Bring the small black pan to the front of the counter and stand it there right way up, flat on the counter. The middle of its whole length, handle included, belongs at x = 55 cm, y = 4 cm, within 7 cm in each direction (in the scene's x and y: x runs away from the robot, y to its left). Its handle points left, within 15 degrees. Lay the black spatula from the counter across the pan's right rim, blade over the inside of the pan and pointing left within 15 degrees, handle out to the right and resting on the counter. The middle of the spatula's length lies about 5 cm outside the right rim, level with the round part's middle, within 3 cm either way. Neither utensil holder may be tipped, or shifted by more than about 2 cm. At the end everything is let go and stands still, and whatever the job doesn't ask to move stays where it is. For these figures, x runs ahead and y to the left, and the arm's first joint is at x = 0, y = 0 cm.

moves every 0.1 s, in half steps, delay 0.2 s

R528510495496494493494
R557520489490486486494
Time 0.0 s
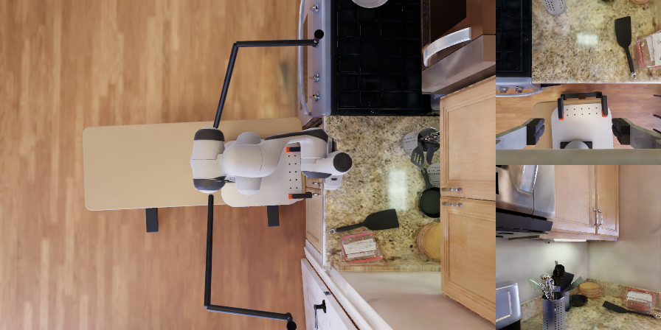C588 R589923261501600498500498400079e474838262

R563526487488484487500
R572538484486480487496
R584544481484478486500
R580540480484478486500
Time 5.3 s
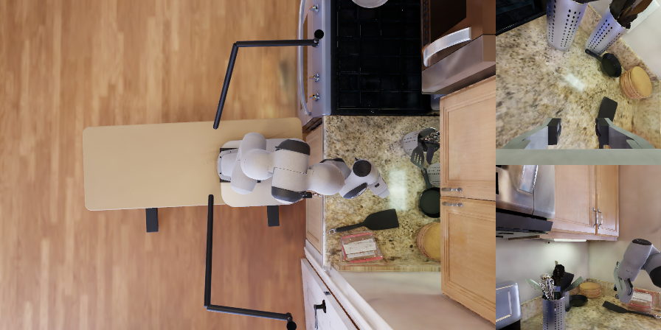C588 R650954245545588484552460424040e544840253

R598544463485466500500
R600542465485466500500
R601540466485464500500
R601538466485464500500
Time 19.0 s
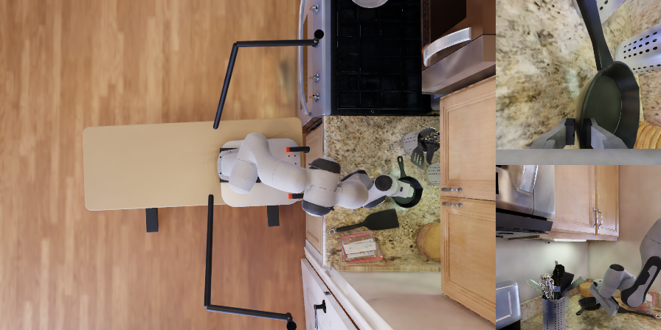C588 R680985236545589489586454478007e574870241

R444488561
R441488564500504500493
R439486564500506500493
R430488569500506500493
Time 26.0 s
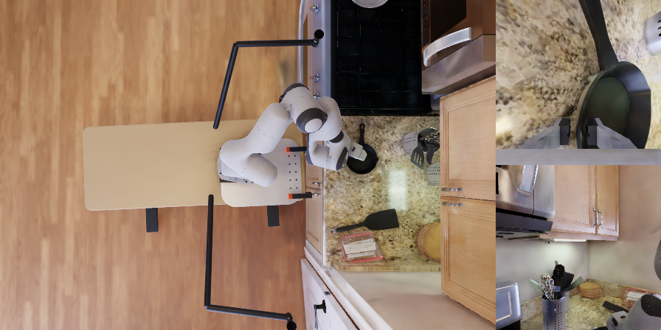C588 R631998279542589480580454461020e557873313

R470446510
R457422493504508507500
R441404474511514511500
R445418442519520518505
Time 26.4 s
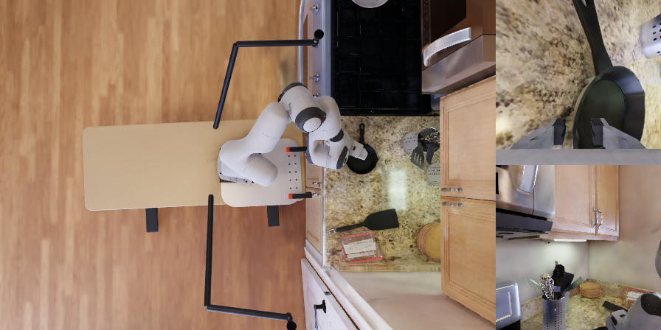C588 R632996280543588480579452462029e556870312

R451434420529524521505
R463452417530524521505
R476456419528520517506
R486452440522514511506
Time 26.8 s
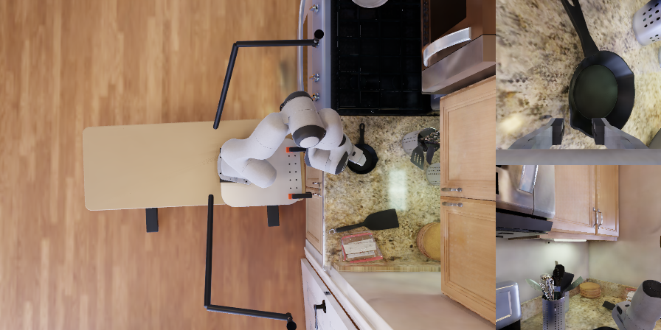C588 R627990273535592482579461452032e556857297

R487454445517512510500
R485458461512510507500
R485462459513510509500
R483464445513514511505
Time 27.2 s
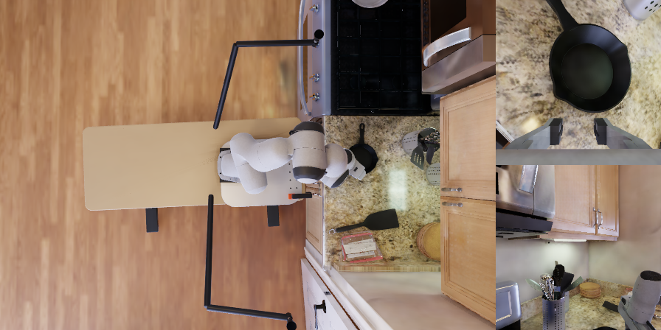C588 R626988262527596490576473441036e559849269

R484466450510510508505
R484464432513512509500
R482464426513512511500
R479466415515516510506
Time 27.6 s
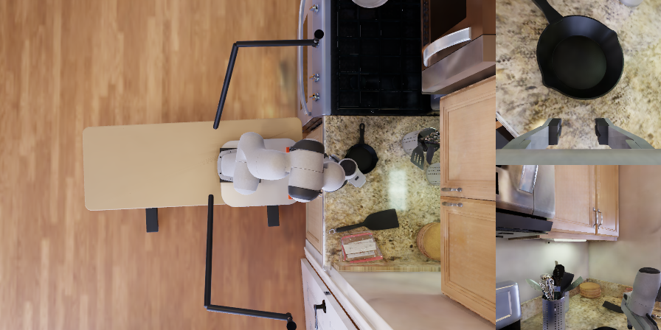C588 R626987255522597497572481433039e556848253

R476466403515518508506
R472470398514518507505
R469474401514518505506
R468480405513518501506
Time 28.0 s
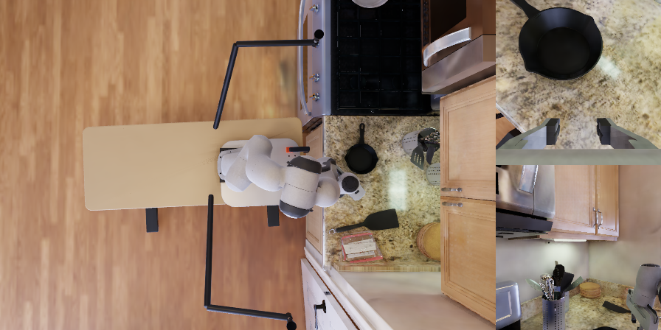C588 R625985242519598505565491424043e550847239

R469484407514516498500
R465488410513516494506
R463490410512518491506
R463490410509518489500
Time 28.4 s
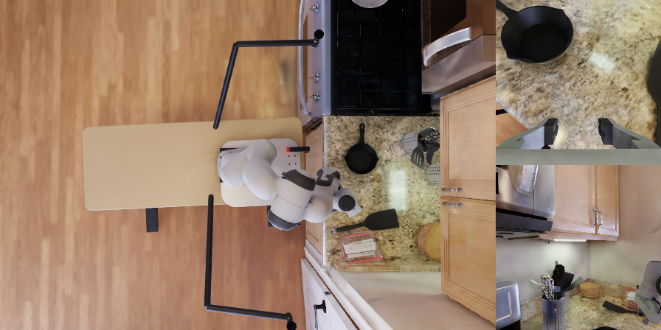C588 R622983227521597510555497417048e543848228

R464490412508518483506
R466490414507518481506
R464492414509520479500
R464492414509520479506
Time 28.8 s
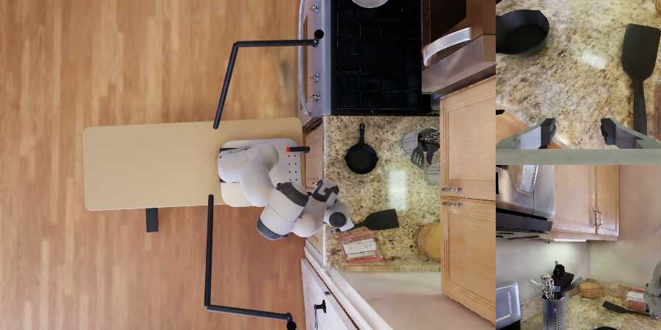C588 R617983212528595513545499410054e535850218

R464492414508520477506
R466492414506518478500
R479504421505516480500
R491512430504510482500
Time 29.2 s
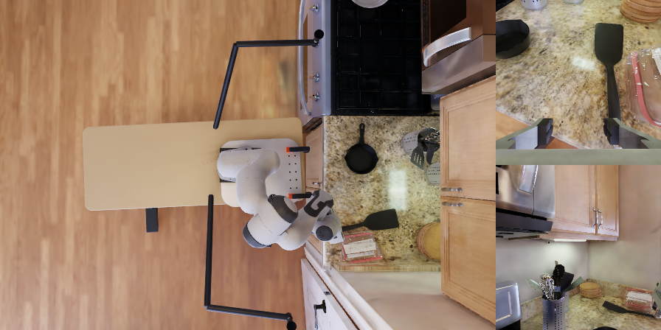C588 R612984198539591513532500405059e525854208

R503516441503506487500
R507516450501502489500
R507508465500500492500
R507508471498498494500
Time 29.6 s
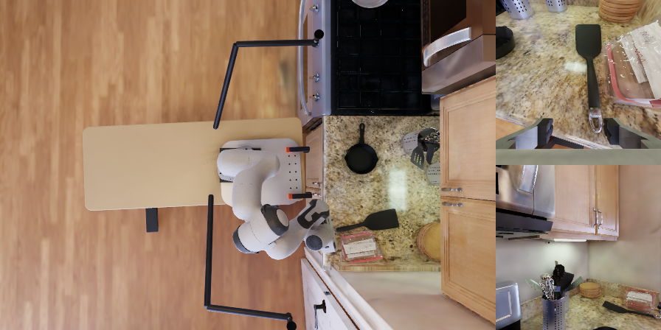C588 R609987188546588512523501403059e518860200

R506508478496496495500
R504508478495494497500
R505508480493492498500
R507506481493492498500
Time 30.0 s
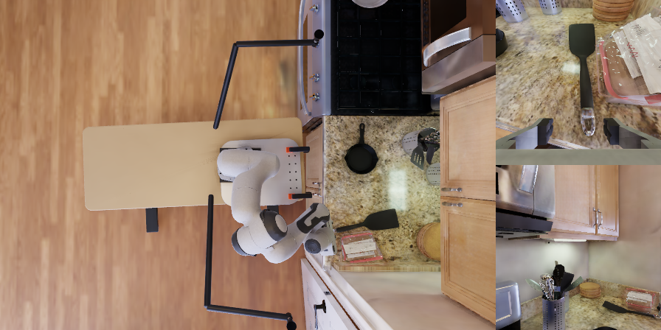C588 R610990185549586513521503402059e517865196

R508506483493492498500
R510504483494494500500
R506502484492494500500
R505496486492494500500
